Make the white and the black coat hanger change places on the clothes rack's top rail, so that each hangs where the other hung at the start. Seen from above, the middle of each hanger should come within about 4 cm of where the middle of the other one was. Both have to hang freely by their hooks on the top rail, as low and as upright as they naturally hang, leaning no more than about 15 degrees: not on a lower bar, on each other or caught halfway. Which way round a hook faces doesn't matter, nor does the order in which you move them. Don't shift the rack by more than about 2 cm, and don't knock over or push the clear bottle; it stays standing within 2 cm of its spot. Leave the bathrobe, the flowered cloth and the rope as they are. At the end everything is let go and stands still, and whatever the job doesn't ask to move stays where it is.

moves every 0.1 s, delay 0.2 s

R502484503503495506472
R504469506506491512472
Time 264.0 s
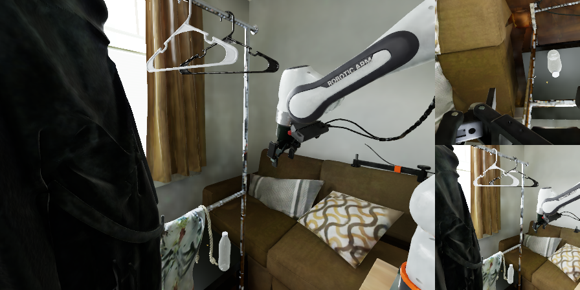C510 R562549425502595532415518451088e626461309

R507454507509487517475
R509446504510484520486
R509445499511483521500
R508446497511482522500
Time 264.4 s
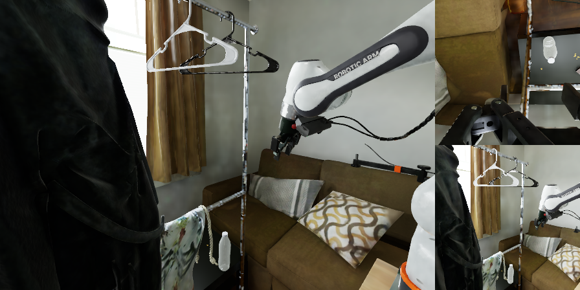C510 R562541429491593537417513446062e631463306

R506448496511482522500
R505449497511482522500
R504449498511482521500
R504449499511482521500
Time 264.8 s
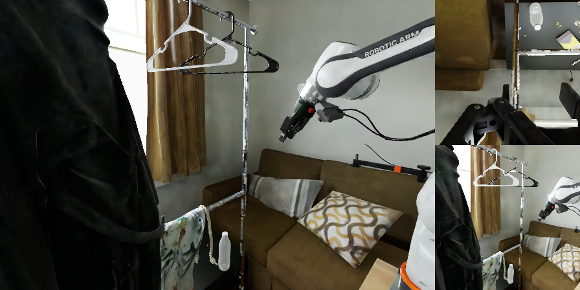C510 R565524432466584543424503435060e644469301

R503447500511482521500
R503445501511482522500
R503443502512481522500
R504442503512481522500
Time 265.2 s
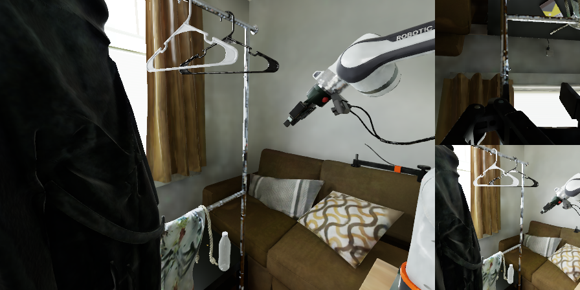C510 R568510434444570544435496424060e658477301

R504442503512481522500
R504441503512482522500
R504441503512482522500
R504441503512481522500
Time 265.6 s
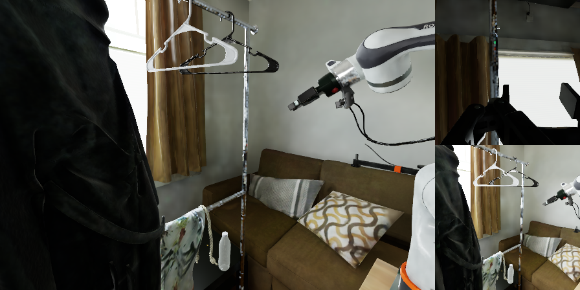C510 R570494436424552540449493414060e671485308

R505441504512481522500
R506441503512481522500
R507441503511480522500
R508441502511480522500
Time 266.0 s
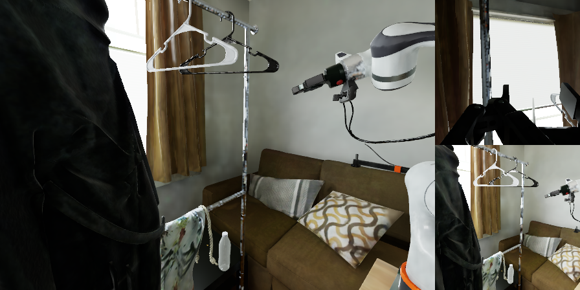C510 R571480438412533534462494408060e681493317

R506457500509484517500
R504474497506489511500
R502488495504493506500
R502494494502495502500
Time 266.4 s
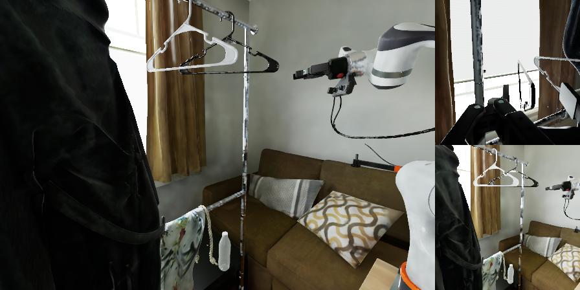C510 R573464441403512522477497403060e688503331

R502496494502496501500
R502497495502496501500
R501497497502497501500
R501498498
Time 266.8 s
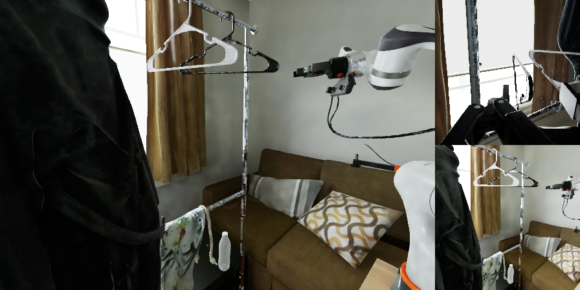C510 R573462440402508518482498402060e689506334

hold
hold
hold
hold
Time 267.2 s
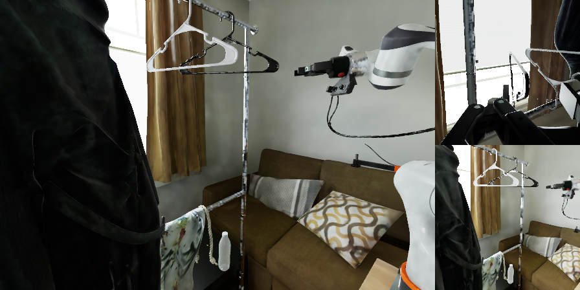C510 R574461439402507516484500401060e689506334

hold
hold
hold
hold
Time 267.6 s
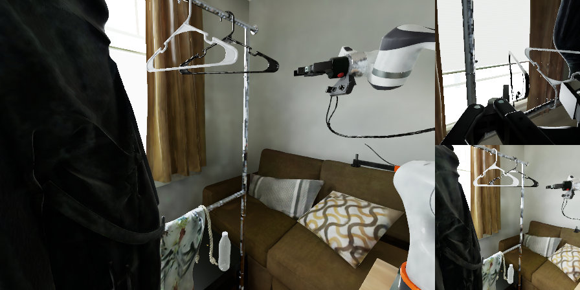C510 R574461439401506516484500401060e689506336

R485497501500502500500
R471494502500503500500
R470494503500503500500
R464495504499504499500
R465497506499504499500
R467498507498505498500
R470500507498505498500
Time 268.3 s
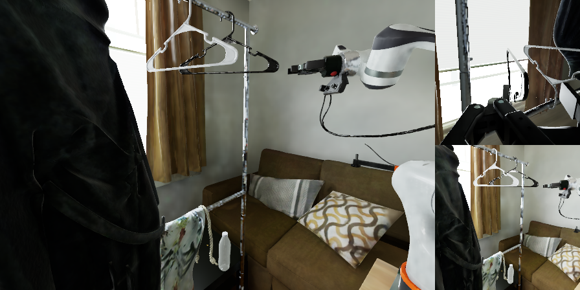C510 R566459439401505515485501401060e688505339

R475500507498505498500
R479501507498504499500
R483501506498504499500
R485500506498504499500
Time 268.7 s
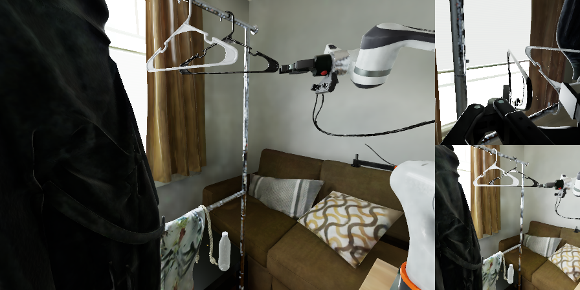C510 R558459440401506516484501401060e686501343

R489500506498504499500
R489500506498504499500
R489500506498504499500
R488500506498504500500
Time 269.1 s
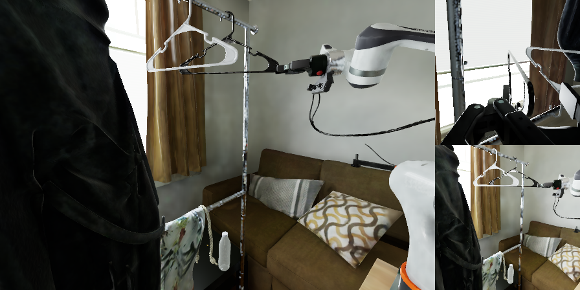C510 R555459441402506516484501401060e685500345

R490500506498503500500
R492500505498503499500
R495501505498503499460
R496501506498504499460
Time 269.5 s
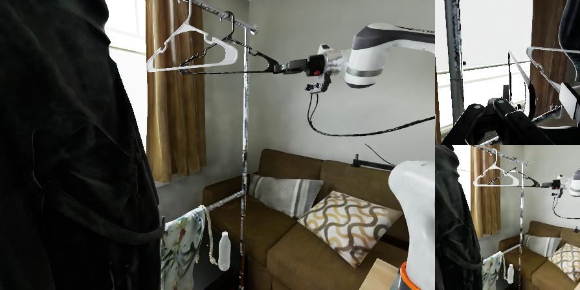C510 R553459441402506516484501401060e684499346

R497501506498504499460
R496501506498504499460
R496501505498503499464
R497501503498502499473
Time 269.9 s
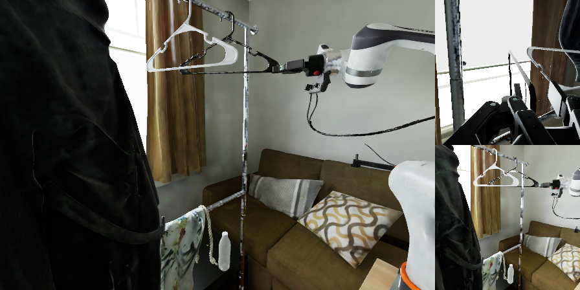C510 R553459441402506517483501401031e684498346

R499500501499501499484
R501499500500501500492
R502499500500501500493
R502499500500500500493
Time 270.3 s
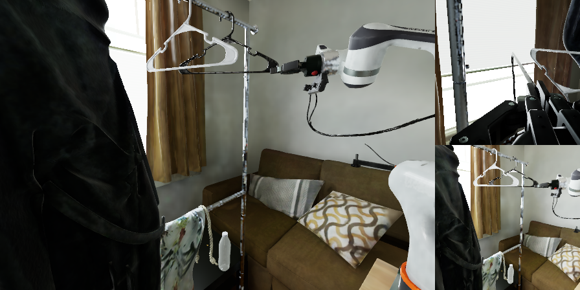C510 R551459442402507519481499402008e683497346

R502500499
R502500499
R502500499
R501500498
R501500498
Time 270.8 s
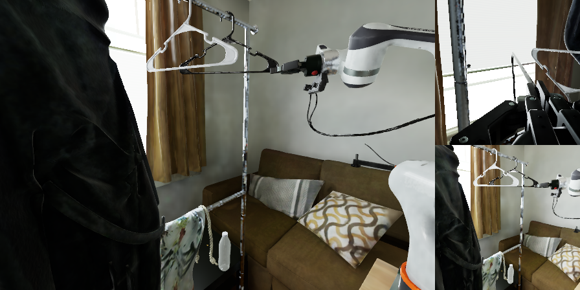C510 R551459443402507520480499402008e683496346

R500500498
hold
hold
hold
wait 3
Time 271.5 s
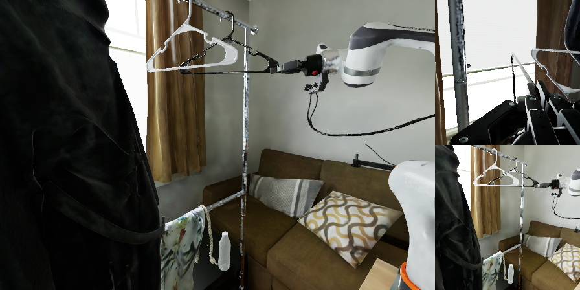C510 R552459442402507519480499402008e683496346

hold
R501487497
R500474495500501500493
R493469485500505500493
R485471476500509499493
R482480476499511499493
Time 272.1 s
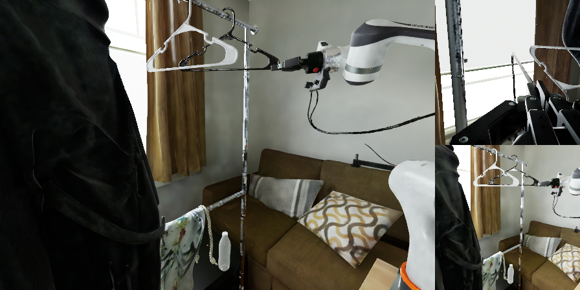C510 R552455441402506519481499402008e683496345

R476493474499514498493
R473503474499516498493
R472507472499517499493
R471509470500517499493
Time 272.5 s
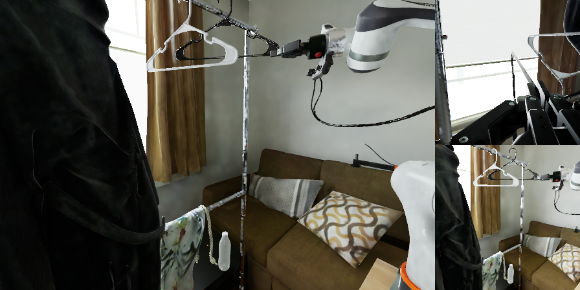C510 R547446431404506526474499403008e680490337

R471509470500517499493
R474509473500517500493
R483508484500513500493
R487512490500511500493
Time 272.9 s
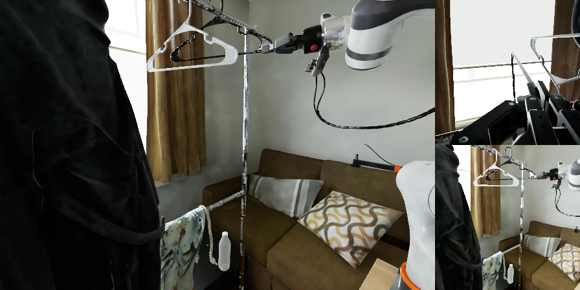C510 R539447421407507537463499407008e675484327

R491513494500510501493
R492512494501509502493
R493511493501508502493
R496508496501506502493
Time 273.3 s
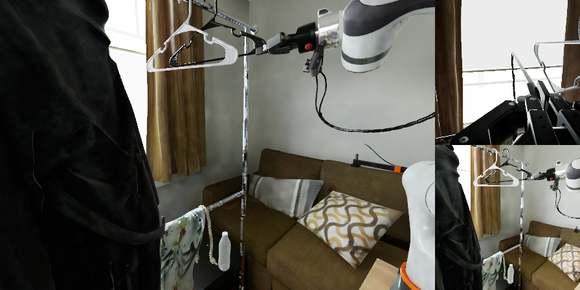C510 R532450414412509547453499412008e668479316

R500508499501504502493
R502507502501503502493
R503507502501503502493
R503508502502502502493
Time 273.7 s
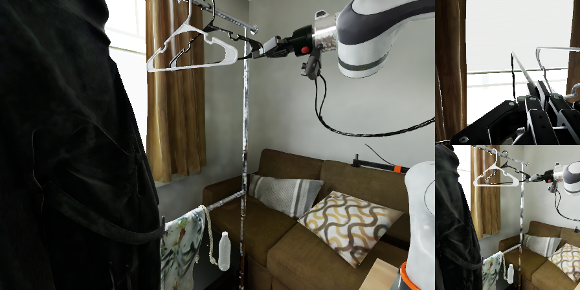C510 R529453412414510550449499414008e666478313

R503508502502502502493
R503508502502502502493
R503505501502502502493
R503502501502501502493
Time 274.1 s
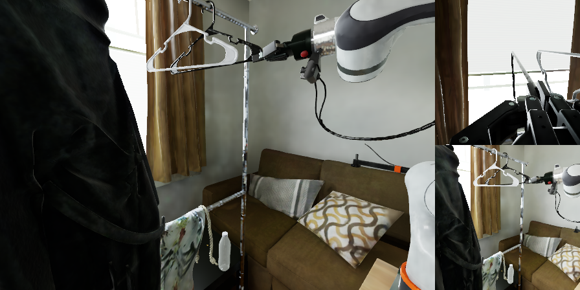C510 R529456412415510551448499414008e666478313

R502500501
R502500501
R502500501
R502500501
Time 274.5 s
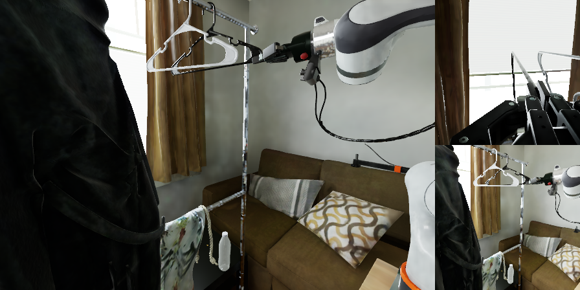C510 R529457413415509552448499415008e666478313

hold
hold
R500498498
R500498498
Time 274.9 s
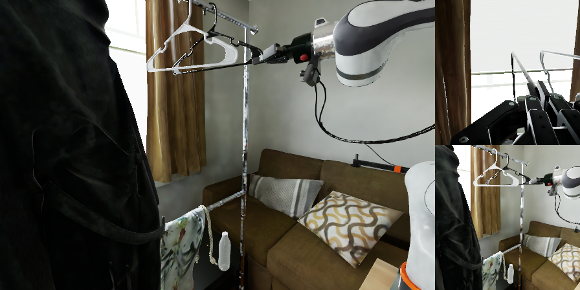C510 R530457413415508553447499415008e666478313

R501499498
hold
hold
hold
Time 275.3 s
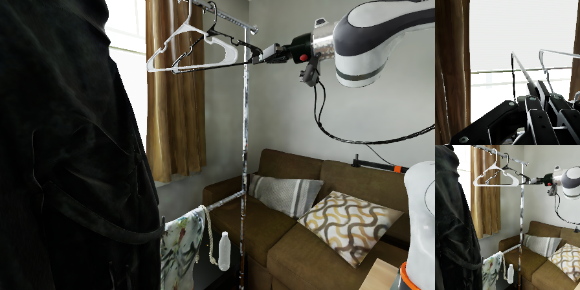C510 R530457413415507552447499415008e666478314

hold
hold
hold
hold
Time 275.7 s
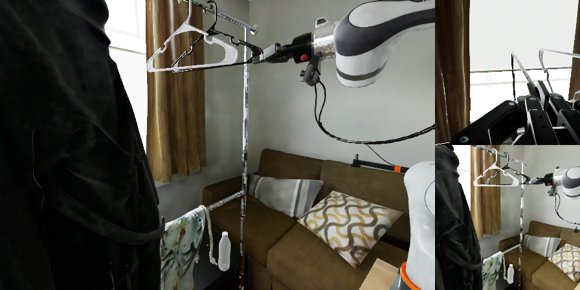C510 R530457413415507552447500415008e666478314

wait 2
R500500500499500500540
R500500500499500500540
R500500500499500500540
R500500500499500500540
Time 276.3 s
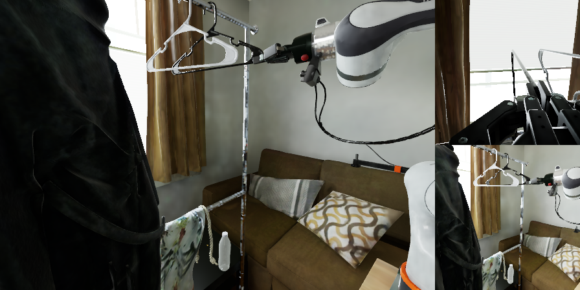C510 R530457413415507552447500415014e667478314

R513500492499500500531
R525500484499500500521
R536501478499500500512
R540503468
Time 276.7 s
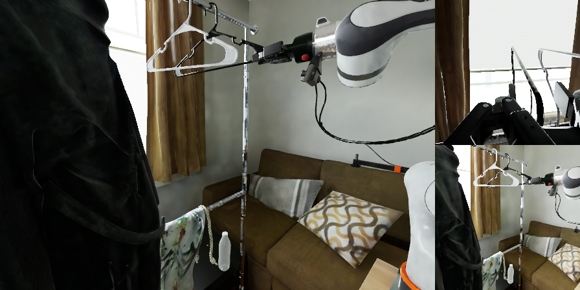C510 R531457412415507552448500415053e668480313

R538505459
R532507456
R511509457500503500500
R493511461499504500500
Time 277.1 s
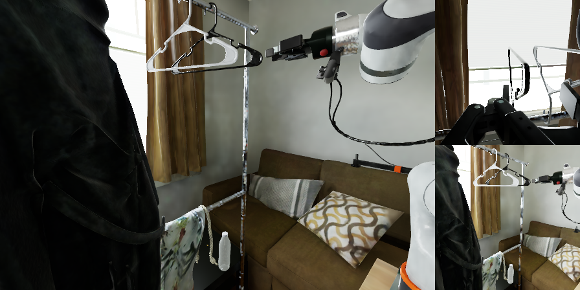C510 R540456404414507551449500414060e673489304

R478513465499504500500
R478511476498504499500
R479508484498504500500
R481504489498504501500
